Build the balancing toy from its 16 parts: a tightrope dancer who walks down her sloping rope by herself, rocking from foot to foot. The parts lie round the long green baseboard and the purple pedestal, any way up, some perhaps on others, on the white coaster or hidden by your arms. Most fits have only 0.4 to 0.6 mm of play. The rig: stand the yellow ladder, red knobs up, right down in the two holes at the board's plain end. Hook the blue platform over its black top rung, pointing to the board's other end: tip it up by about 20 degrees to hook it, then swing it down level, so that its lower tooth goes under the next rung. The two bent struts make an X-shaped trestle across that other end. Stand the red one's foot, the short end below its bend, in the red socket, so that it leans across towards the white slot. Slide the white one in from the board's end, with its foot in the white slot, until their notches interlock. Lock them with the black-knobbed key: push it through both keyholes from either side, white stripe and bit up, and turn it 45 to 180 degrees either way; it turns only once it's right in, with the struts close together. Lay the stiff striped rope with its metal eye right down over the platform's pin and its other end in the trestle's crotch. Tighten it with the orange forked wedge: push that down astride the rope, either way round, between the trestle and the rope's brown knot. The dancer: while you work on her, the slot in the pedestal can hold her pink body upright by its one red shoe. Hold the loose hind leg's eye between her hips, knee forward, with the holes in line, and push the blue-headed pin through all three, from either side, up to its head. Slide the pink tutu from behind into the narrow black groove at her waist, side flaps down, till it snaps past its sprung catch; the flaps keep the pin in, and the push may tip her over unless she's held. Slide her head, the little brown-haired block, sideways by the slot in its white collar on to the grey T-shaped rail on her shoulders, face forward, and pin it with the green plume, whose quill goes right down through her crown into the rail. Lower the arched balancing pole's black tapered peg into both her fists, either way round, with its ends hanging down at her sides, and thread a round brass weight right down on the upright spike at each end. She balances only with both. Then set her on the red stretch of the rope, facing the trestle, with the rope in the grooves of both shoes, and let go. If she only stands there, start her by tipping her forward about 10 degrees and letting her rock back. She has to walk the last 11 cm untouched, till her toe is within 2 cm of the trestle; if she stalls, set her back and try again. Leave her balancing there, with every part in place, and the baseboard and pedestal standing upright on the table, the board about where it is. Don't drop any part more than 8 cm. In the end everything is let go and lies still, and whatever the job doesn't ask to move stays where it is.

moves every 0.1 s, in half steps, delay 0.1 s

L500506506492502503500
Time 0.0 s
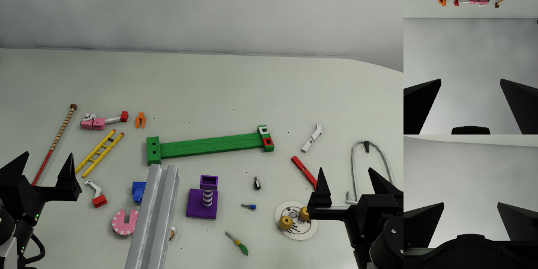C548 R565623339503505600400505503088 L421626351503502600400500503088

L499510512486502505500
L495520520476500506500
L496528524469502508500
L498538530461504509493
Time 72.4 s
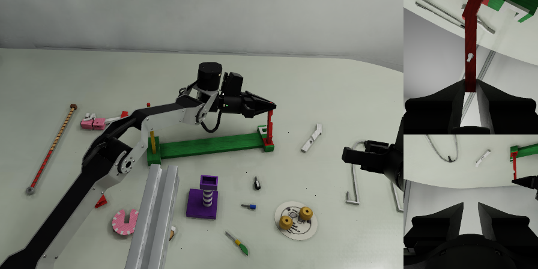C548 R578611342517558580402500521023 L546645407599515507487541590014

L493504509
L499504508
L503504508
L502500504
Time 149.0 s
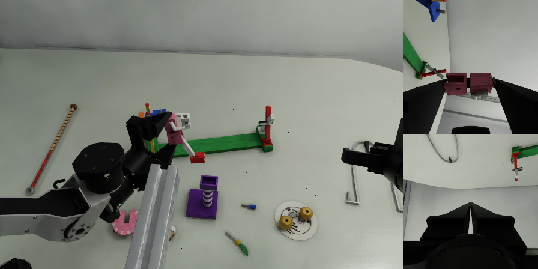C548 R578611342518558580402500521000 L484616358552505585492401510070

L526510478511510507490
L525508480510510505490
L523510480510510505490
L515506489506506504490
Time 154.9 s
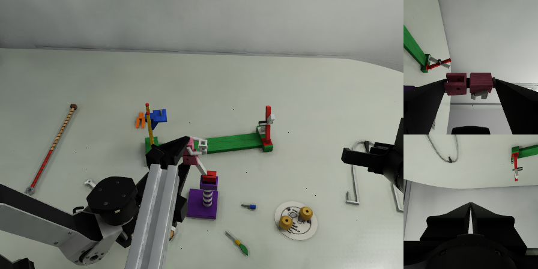C548 R578611342518558580402500521000 L490624353556498583497400500070

L500508498
L500508498
L500506498
L500506498
L500506500
L500506500
L498506500
L498502498
L500498498
L500494498
L500490498
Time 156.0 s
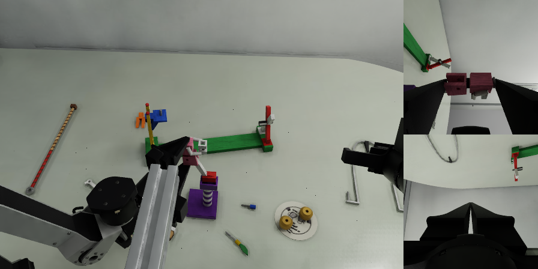C548 R578611342518558580402500521000 L490624353556499583498400501070

L502488500
L500480502504500494490
L500474502505500492490
L500474502505498492490
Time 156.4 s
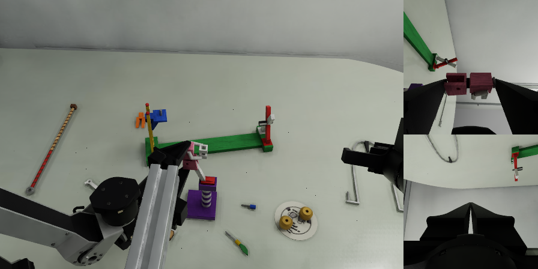C548 R578611342518558580402500521000 L490627352557504582501400504070

L500476504505498492490
L500478502505500492490
L500482504504500494490
L501488508
L504488506
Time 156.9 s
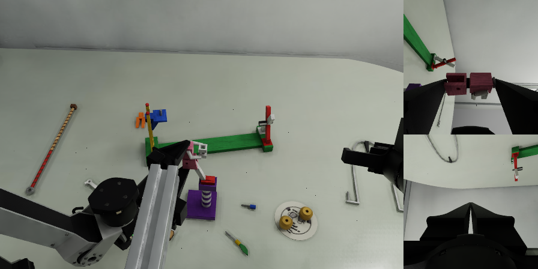C548 R578611342518558580402500521000 L490626352557502582500400503070

L506488504
L504486500
L502488496
L500488498
L498488500
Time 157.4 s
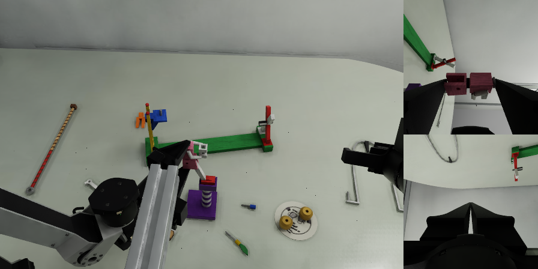C548 R578611342518558580402500521000 L490626352556502583500400503070

L496490506
L499492510
L503492508
L505490508
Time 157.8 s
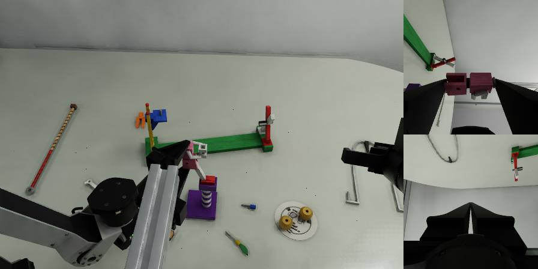C548 R578611342518558580402500521000 L490626352557502582500400503070

L504492504
L504492498
L500490498
L498490496
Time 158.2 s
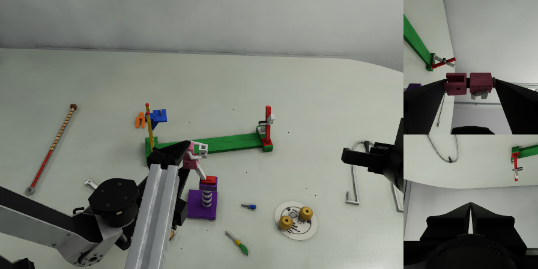C548 R578611342518558580402500521000 L490626352556502582500400503070

L498490500
L496494506
L501494508
L503494510
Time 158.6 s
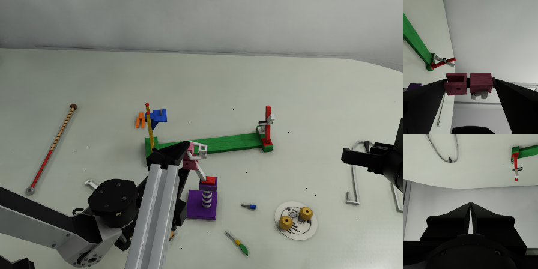C548 R578611342518558580402500521000 L490626352557502582499400502070

L502492506
L500492502
L500490502
L500490502
